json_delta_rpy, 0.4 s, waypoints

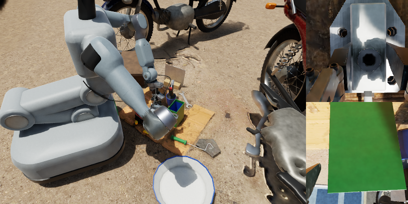R 409 -106 134, 66 42 -62, -59 80 -8, 98. L 369 49 46, 14 -26 -96, -87 -50 1, 36. Camera -20 -871 1109, 24 66 -71, 94 -35 0

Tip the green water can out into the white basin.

{"right": {"position": {"x": 12.8, "y": 7.1, "z": -9.7}, "rotation": {"roll": 0.0, "pitch": -0.1, "yaw": -0.2}, "grip": 0.97}, "left": {"position": {"x": -1.1, "y": 1.4, "z": -1.0}, "rotation": {"roll": -0.2, "pitch": 0.1, "yaw": 0.0}, "grip": 0.00}}
